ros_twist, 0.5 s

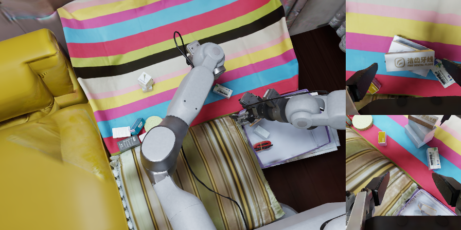R 462 -63 142, 40 36 -84, 66 -75 0, 72. L 617 22 81, 8 1 -100, 18 -98 0, 100. Camera 196 259 1363, 25 -8 -97, -32 -95 0

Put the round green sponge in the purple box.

right_twist: {linear: {x: 0.010, y: 0.047, z: -0.015}, angular: {x: 0.00, y: 0.00, z: 0.06}}
right_gripper: {position: 0.073}
left_twist: {linear: {x: -0.042, y: 0.142, z: 0.109}, angular: {x: 0.03, y: -0.22, z: 0.04}}
left_gripper: {position: 0.100}
